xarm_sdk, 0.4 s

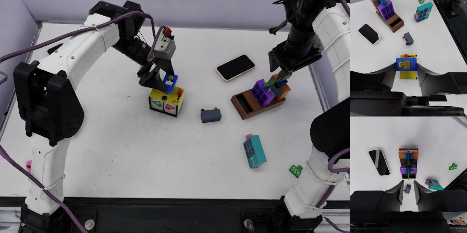R 404 -314 176, 14 -31 -94, -92 -39 0, 32. L 391 12 147, -27 -82 -50, -95 32 0, 62. Camera -2 8 698, 44 -3 -90, 0 -100 3
right.set_servo_cartesian([403.8, -313.6, 176.3, -179.8, -19.9, -66.9])
right.set_gripper_position(287)
left.set_servo_cartesian([390.6, 12.3, 146.6, -179.7, -59.8, -108.6])
left.set_gripper_position(551)

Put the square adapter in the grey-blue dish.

right.set_servo_cartesian([403.9, -313.5, 176.3, -179.8, -19.9, -66.9])
right.set_gripper_position(288)
left.set_servo_cartesian([392.1, 27.0, 175.0, -177.2, -59.6, -108.0])
left.set_gripper_position(182)
